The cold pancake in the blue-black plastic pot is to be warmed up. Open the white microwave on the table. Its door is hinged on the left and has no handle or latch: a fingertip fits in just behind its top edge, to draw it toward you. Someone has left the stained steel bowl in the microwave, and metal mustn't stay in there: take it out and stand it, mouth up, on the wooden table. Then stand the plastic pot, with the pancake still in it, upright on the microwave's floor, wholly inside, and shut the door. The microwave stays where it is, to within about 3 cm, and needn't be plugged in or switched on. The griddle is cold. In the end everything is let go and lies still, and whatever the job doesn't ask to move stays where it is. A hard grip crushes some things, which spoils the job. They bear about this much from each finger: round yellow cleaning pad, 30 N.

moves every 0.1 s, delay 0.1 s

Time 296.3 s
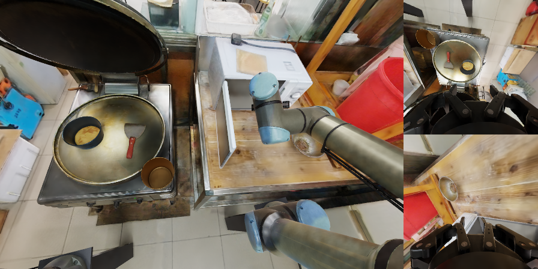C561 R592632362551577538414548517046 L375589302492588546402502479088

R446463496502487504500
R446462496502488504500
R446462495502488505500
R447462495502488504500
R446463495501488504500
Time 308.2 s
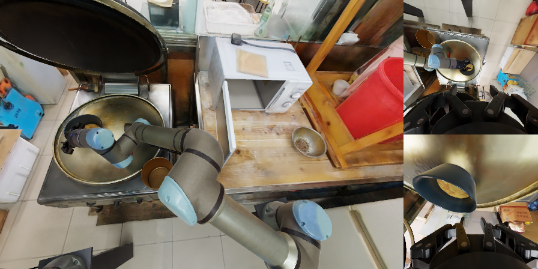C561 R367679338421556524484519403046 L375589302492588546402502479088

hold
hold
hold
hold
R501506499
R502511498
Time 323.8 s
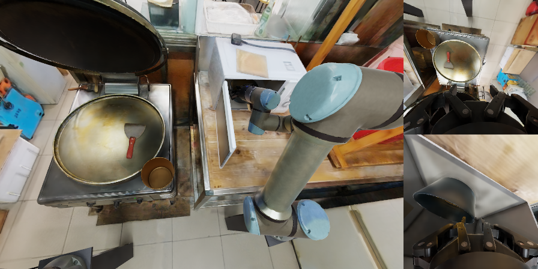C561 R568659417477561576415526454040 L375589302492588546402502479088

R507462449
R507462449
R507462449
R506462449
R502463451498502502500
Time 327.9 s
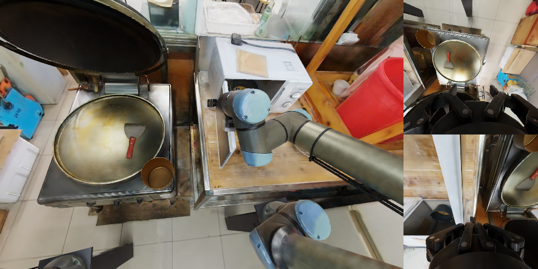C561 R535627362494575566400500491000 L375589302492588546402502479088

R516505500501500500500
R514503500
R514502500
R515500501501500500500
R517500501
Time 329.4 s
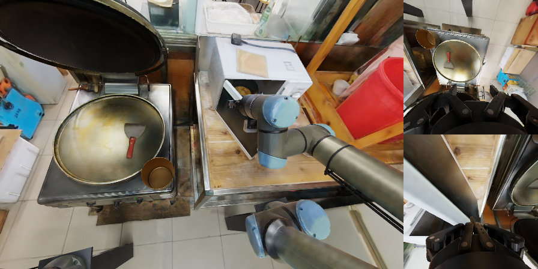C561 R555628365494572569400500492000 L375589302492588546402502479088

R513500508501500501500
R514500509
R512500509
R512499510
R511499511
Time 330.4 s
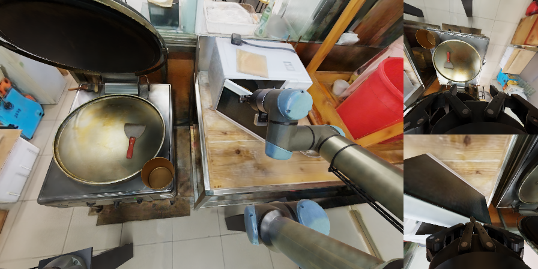C561 R566628374494571570400500492000 L375589302492588546402502479088

R509499513
R508499514
R507499515
R507499516
R506499515
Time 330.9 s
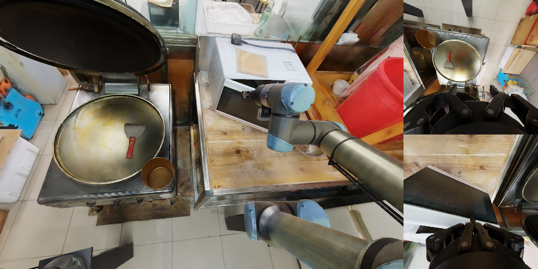C561 R570628380494571570400500492000 L375589302492588546402502479088

R505499515
R504499516
R505499517
R504499515
R504499514
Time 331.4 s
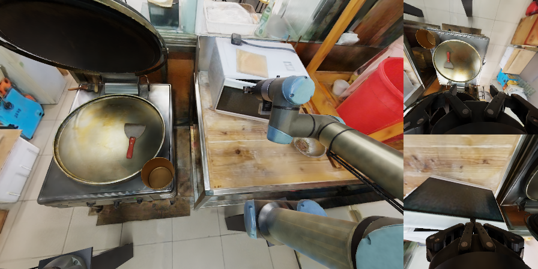C561 R572628387494571570400500492000 L375589302492588546402502479088

R503499513
R503499513
R500499510
R500499508
R499499506
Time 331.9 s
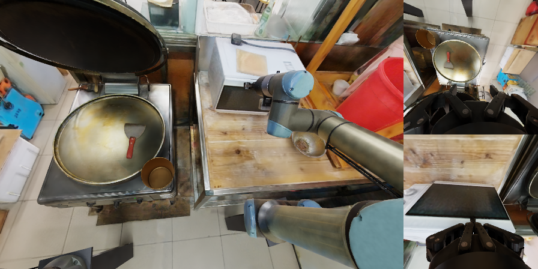C561 R573628391494571570400500492000 L375589302492588546402502479088

R499499505
R499499504
R500499503
R500499502
hold
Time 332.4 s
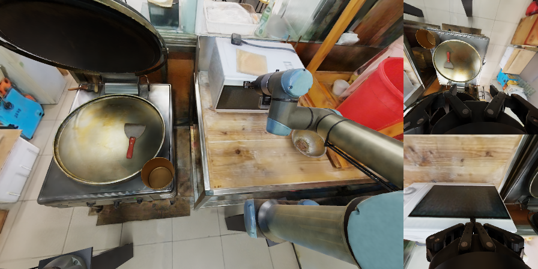C561 R573628393494571570400500492000 L375589302492588546402502479088

hold
R500492493
R501485485
R506474471499500499540
R510469464497500499540
R513462459496500499540
R513461459495500500540
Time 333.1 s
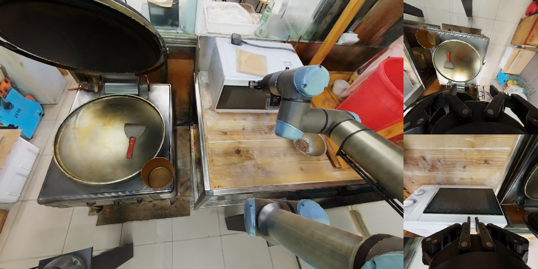C561 R575617380494573568400500492026 L375589302492588546402502479088

R513459459496500500540
R513460458495500500540
R509474473497500500537
R504488489499500500525
R500500500500499500513
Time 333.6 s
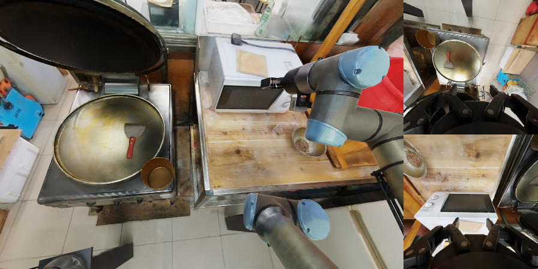C561 R580603366494577564400500492086 L375589302492588546402502479088

hold
hold
hold
hold
hold
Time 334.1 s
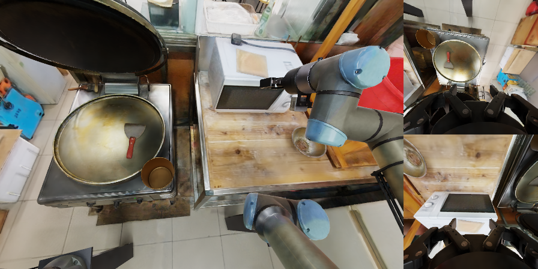C561 R580603366494577564400500491087 L375589302492588546402502479088

hold
hold
hold
hold
hold
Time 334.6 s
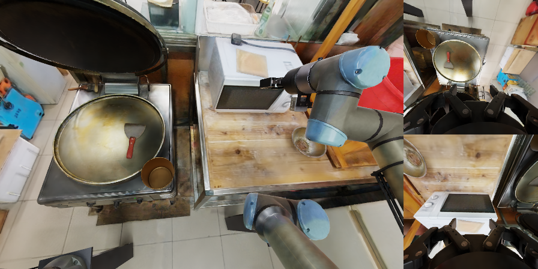C561 R580603366494577564400500491087 L375589302492588546402502479088

hold
hold
hold
hold
hold
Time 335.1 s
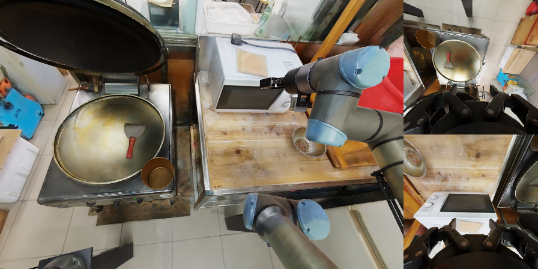C561 R580603366494577564400500491087 L375589302492588546402502479088

done
